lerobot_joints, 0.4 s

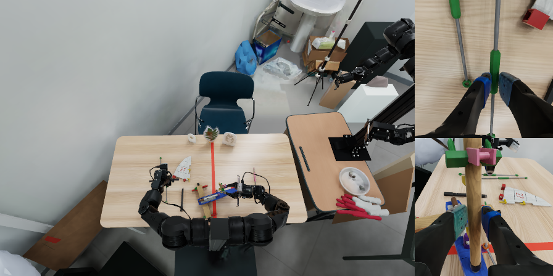R joints 30 41 -73 54 5 34 67, 246 -61 148, 13 99 -6, 99 -13 8, 13. L joints -39 -39 50 53 -59 9 63, 324 268 46, 10 2 -99, 4 -100 -1, 9. Camera -97 46 1329, 49 -3 -87, -4 -100 1
{"right_j1.pos": 30.0, "right_j2.pos": 40.7, "right_j3.pos": -73.2, "right_j4.pos": 54.3, "right_j5.pos": 4.6, "right_j6.pos": 33.9, "right_j7.pos": 66.9, "right_grip.pos": 14, "left_j1.pos": -38.6, "left_j2.pos": -39.0, "left_j3.pos": 50.2, "left_j4.pos": 53.4, "left_j5.pos": -59.3, "left_j6.pos": 8.8, "left_j7.pos": 62.7, "left_grip.pos": 9}

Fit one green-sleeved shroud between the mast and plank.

{"right_j1.pos": 30.0, "right_j2.pos": 40.7, "right_j3.pos": -73.2, "right_j4.pos": 54.3, "right_j5.pos": 4.6, "right_j6.pos": 33.9, "right_j7.pos": 66.9, "right_grip.pos": 0, "left_j1.pos": -33.7, "left_j2.pos": -45.7, "left_j3.pos": 48.1, "left_j4.pos": 67.8, "left_j5.pos": -62.5, "left_j6.pos": 10.3, "left_j7.pos": 62.8, "left_grip.pos": 0}
